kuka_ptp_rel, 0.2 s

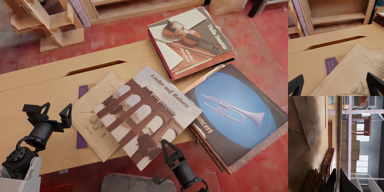R joints 38 -20 4 112 84 23 -17, 357 -154 102, 80 59 -6, 5 3 100, 4. L joints -31 4 3 -126 4 26 1, 443 250 173, 93 0 -36, 0 -100 -1, 89. Camera 280 -152 725, 37 14 -92, 11 -99 -10

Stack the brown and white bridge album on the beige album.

R: PTP_REL {A1 -0.75, A2 0.76, A3 1.79, A4 0.10, A5 0.72, A6 -1.15, A7 0.96}
R: GRIP(0.0)
L: GRIP(89.2)
